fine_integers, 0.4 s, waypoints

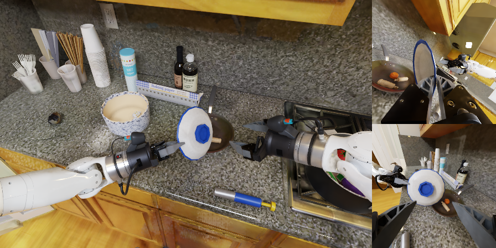R 523 -81 196, 42 82 -40, 89 -46 -1, 77. L 479 83 153, 49 -86 14, -76 -34 55, 4. Camera 87 -15 668, 68 15 -72, 21 -98 0
52337,-8119,19577,-19105,-11530,-12493,7711,47937,8299,15320,15112,-3580,12103,379

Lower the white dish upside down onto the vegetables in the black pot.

51589,-4950,19370,-18198,-11988,-12532,7800,47634,9058,14996,14894,-3076,11943,0
